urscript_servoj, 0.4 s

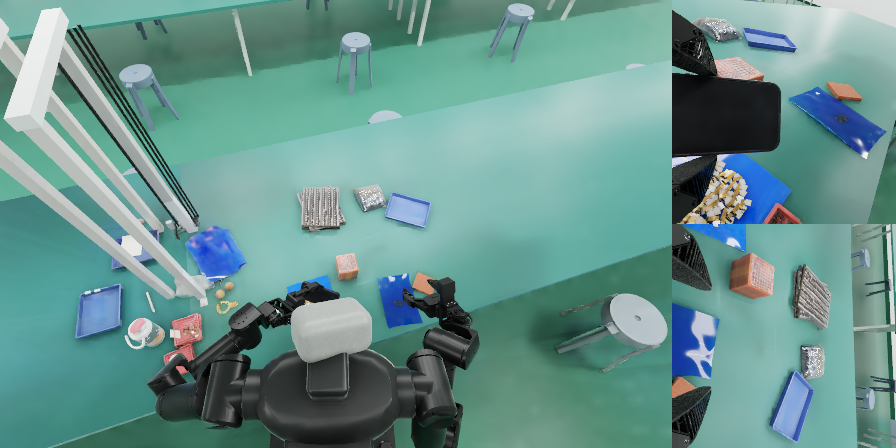R joints 17 -7 -26 -152 18 70 62, 386 -309 242, 77 29 -56, 33 -94 -4, 92. L joints -2 49 -38 -119 -36 2 -29, 389 37 120, 45 -69 -56, -60 22 -77, 77. Camera -81 -15 1375, 54 -1 -84, -1 -100 0
servoj([0.2940, -0.1140, -0.4466, -2.6556, 0.3065, 1.2238, 1.0766]) # right
rq_move(0) # right
servoj([-0.0386, 0.8575, -0.6588, -2.0705, -0.6285, 0.0308, -0.5042]) # left
rq_move(42) # left

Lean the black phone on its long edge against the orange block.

servoj([0.0398, -0.1851, -0.1699, -2.3884, 0.2411, 1.2495, 1.2136]) # right
rq_move(155) # left
